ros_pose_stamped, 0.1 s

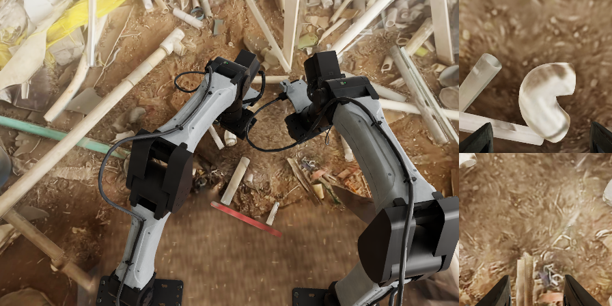R 390 -129 132, 21 13 -97, 54 -84 0, 38. L 424 39 56, 3 -1 -100, -51 -86 -1, 74. Camera 49 17 801, 38 3 -93, 6 -100 -1
right_pose: {position: {x: 0.3902, y: -0.1292, z: 0.1315}, orientation: {x: -0.952, y: -0.279, z: -0.120, w: 0.035}}
right_gripper: {position: 0.0382}
left_pose: {position: {x: 0.4240, y: 0.0386, z: 0.0558}, orientation: {x: 0.965, y: -0.262, z: 0.017, w: 0.002}}
left_gripper: {position: 0.0737}

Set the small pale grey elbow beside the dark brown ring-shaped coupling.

right_pose: {position: {x: 0.3878, y: -0.1597, z: 0.1269}, orientation: {x: -0.955, y: -0.283, z: -0.079, w: 0.027}}
right_gripper: {position: 0.0389}
left_pose: {position: {x: 0.4233, y: 0.0330, z: 0.0537}, orientation: {x: 0.955, y: -0.295, z: 0.023, w: -0.023}}
left_gripper: {position: 0.0746}
